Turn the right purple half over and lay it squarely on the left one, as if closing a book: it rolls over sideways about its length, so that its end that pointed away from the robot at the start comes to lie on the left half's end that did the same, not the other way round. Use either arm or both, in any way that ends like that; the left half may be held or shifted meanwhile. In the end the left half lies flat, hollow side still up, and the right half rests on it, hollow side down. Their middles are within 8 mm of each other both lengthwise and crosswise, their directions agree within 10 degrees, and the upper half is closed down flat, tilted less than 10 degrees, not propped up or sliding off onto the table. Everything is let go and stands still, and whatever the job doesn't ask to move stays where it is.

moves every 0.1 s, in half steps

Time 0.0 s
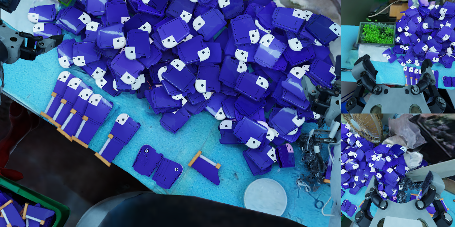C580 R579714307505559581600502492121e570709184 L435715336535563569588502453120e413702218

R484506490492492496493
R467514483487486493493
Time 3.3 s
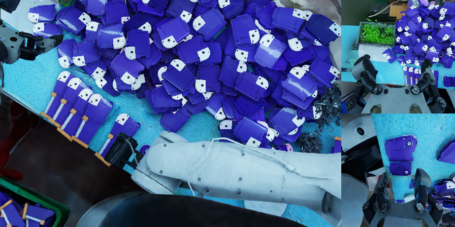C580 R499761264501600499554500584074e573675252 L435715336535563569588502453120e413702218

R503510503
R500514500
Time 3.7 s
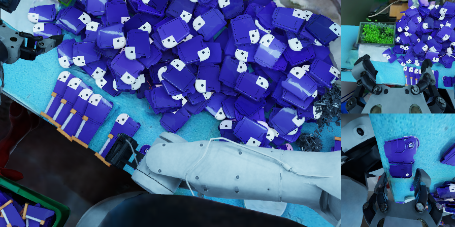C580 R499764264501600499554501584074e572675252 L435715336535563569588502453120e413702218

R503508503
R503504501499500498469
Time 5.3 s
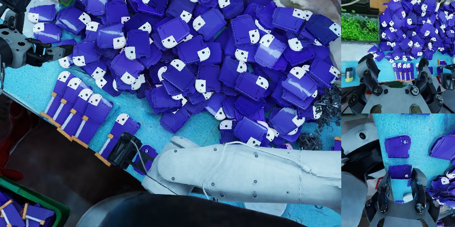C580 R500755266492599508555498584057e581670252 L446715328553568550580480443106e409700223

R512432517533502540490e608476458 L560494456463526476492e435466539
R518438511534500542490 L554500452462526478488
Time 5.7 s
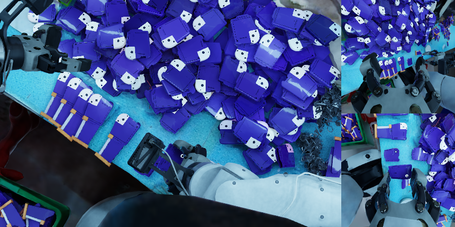C580 R503741270462586533556493582057e602666239 L459714318573566518561450439092e402695231

R519446509532502542490 L562496456461526476492e453460546
R519448509531502541490 L559502453462528478489
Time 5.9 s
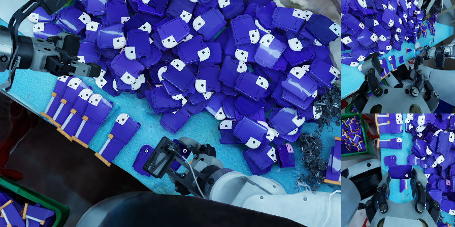C580 R504735272449574544558491581056e610665230 L466713312580560502549436441085e398692236

R521448506531502541490 L562502449461528476492
R521446508531502541490e548502404 L564500449461526476488e484468549
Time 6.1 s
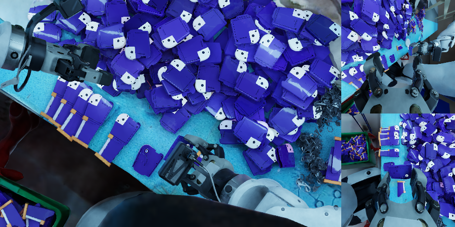C580 R505728274439559553559490580056e616665221 L473712307585550486536423447079e396689241

R523450507531504541490e535504412 L562500449462526478492e491468553
R523450512532504542490 L566502448462528478489
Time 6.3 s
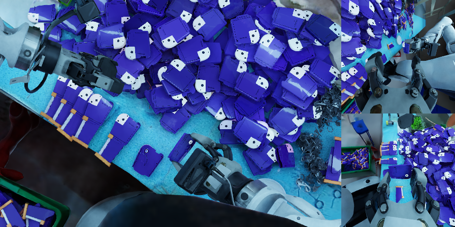C580 R506723275433546558561490579056e619665214 L478712303587542475527416453073e395687245

R523454512531502541490 L569500447463528476492
R523458514528504535490 L575498443463528476495
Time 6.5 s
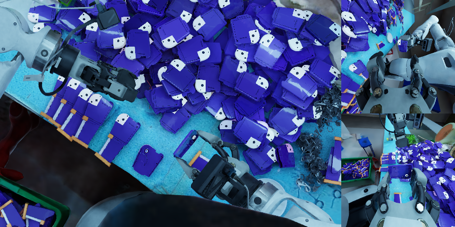C580 R508715277426523564563490577056e620665208 L487711295587526458511407466066e398685251

R519464513524502530490 L577500438462528478500e532476563
R513474509520502523490 L578502440467526481500
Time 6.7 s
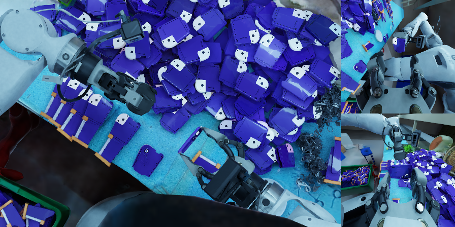C580 R510711278425509566565490575056e620666207 L495710289584512447500402479066e402684257

R511482507516502518490 L574506442472522485500
R503492503507500508490 L561502454484514490500
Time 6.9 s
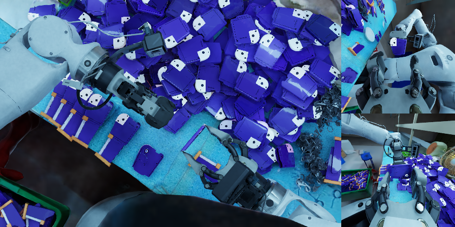C580 R511709278425502566566490575056e620667207 L503710283581503441494401487066e406684260

L548502464492506496500
L524500482e502490512
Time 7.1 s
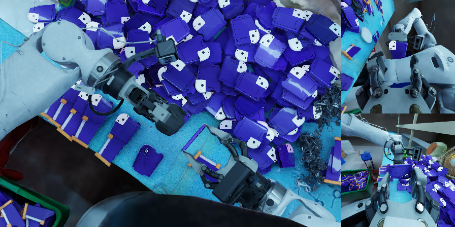C580 R511710278425502566566490575056e620667207 L507710280580500440492401489066e408685261

L507500489e495486512
L497504499
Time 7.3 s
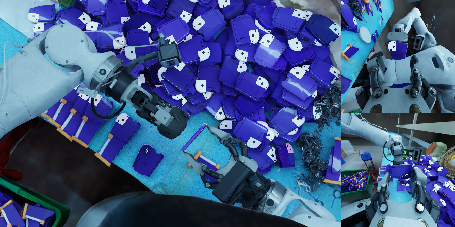C580 R511709278425502566566490575056e620667207 L507710280580500440492401490066e408683262

hold
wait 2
L509498495
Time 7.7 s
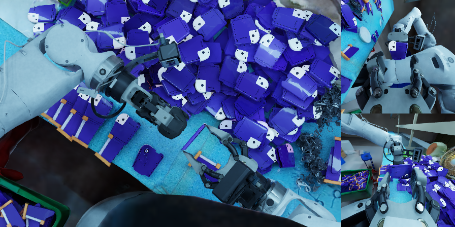C580 R511709278425502566566490575056e620667207 L507710280580500440493401490066e408683262

L515496489502500499500
L517496486
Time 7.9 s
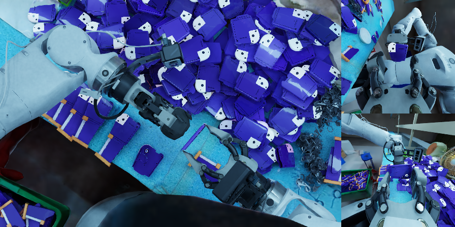C580 R511709278425502566566490575056e620667207 L509710279580501440492401489066e408683262

L515498487e496486514
L510500491502502499500e495482516
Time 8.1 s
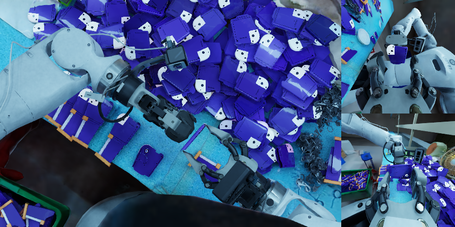C580 R511709278425502566566490575056e620667207 L511709278580500440492401489066e408683263

L506502492
L508500493
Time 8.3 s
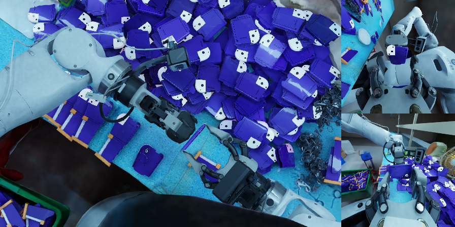C580 R511709278425502566566490575056e620668207 L511710277580501440492401488066e408681264

L510500491
L510500491e497488509
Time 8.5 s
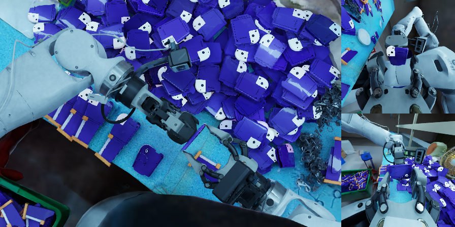C580 R511709278425502566566490575056e620668207 L512710277580501440492401487066e408681264

L506500494498500501470e497488509
L499500496501500502470
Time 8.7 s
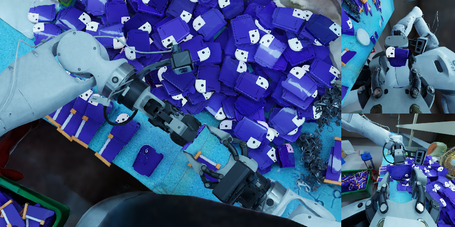C580 R511709278425502566566490575056e620668207 L513710276580501439492401488055e408680265

L500500500500500500481
L500500500500500500488
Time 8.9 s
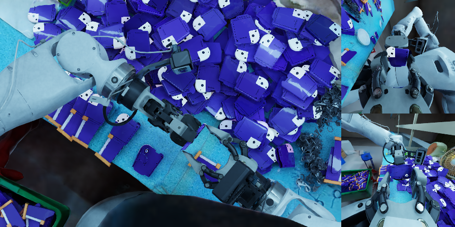C580 R511709278425502566566490575056e620668207 L513710276580501440492401488048e407680265

L500500500500500500488
L500498500500500500488
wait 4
R500502500500500500520
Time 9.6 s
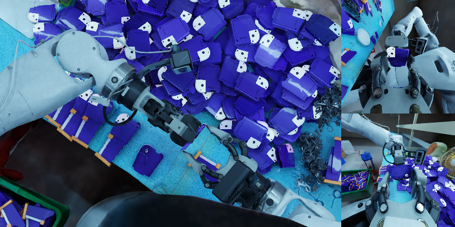C580 R511709278425502566566490575058e620668207 L513710276580501440492401488048e407680265

R500502500500500500520
R500500500500500500515
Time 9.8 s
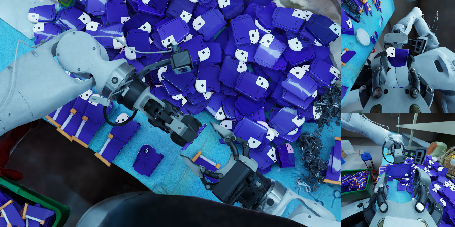C580 R511710279425502566566490575072e620668207 L513709276580501440492401488048e407680265

hold
hold
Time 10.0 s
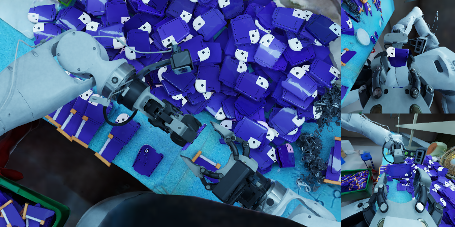C580 R511710279425502566566490575074e620667207 L513709276580501440492401488048e407680265

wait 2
R515500487 L490502507
R529500472 L478504515501500504490
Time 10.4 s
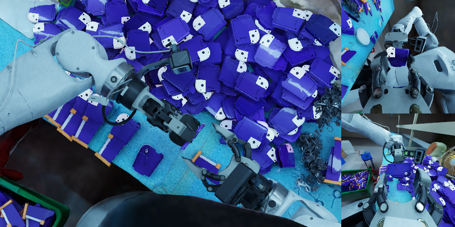C580 R513709277425501566566490575074e620666205 L512710276580501439493401488048e407679265

R553502454 L471520513511498515490
R566502442 L469534508519494528490
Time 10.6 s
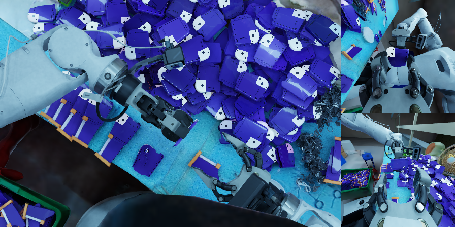C580 R518709272425501566565490575074e623663199 L509713278580510441500401483048e404677265

R570504443 L469542495524494537490
R566504444 L471548488528494542490e449452499
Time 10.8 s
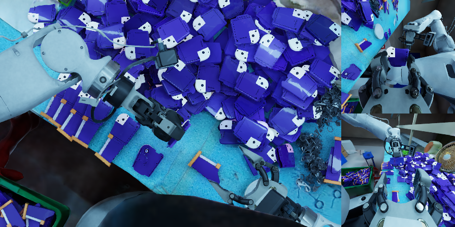C580 R525709266425501566565490575074e625658193 L505718278579528445515405474048e398673265

R552502457 L474548483528494544490e455456497
R540504467 L473548481528496544490
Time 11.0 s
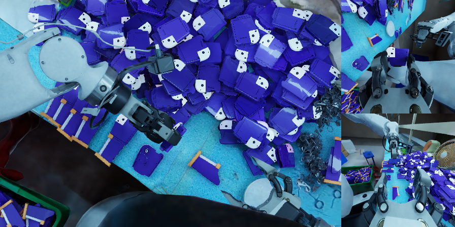C580 R530709262425502566566490575074e625654188 L502724277574546451532412465048e394669265

R519502481 L476546482530496543490
R508502493 L476548484530494543490
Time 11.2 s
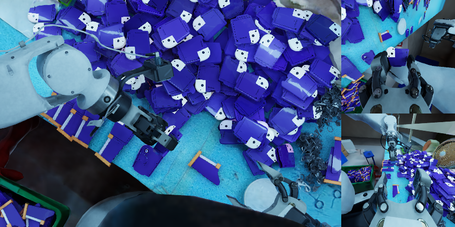C580 R531710261425502566566490575074e626653186 L500728277568559457543420459048e392667264

L476546482528494542490
L475546480528496542490
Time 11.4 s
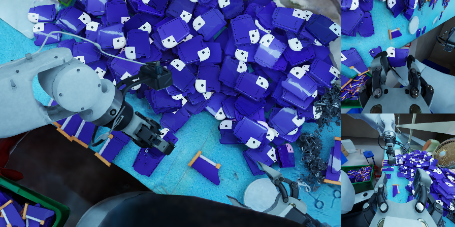C580 R532710260425502566566490575074e626653186 L496734276556577469560437451048e391665265

L478546482528496544490
L480546481528496544490
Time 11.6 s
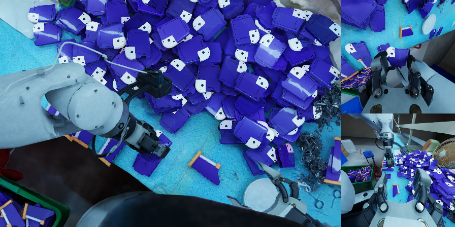C580 R532710260425502566566490575074e626653186 L494739275546586476569449448048e392664266

L481546479528496542490e535520518
L479548479528496542490e546526521
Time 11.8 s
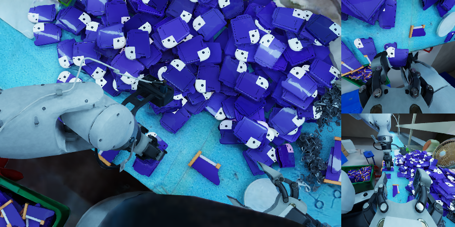C580 R532710260425502566566490575074e626653186 L491743275531594488577467445048e395666268

L485544478522496537490
L487538479521498533490
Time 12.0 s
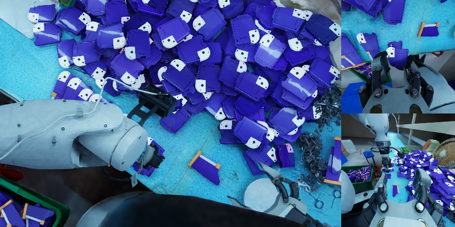C580 R532710260425502566566490575074e626653186 L488749273515599499583487445048e401669270

L488528487517498526490
L490522488512500519490
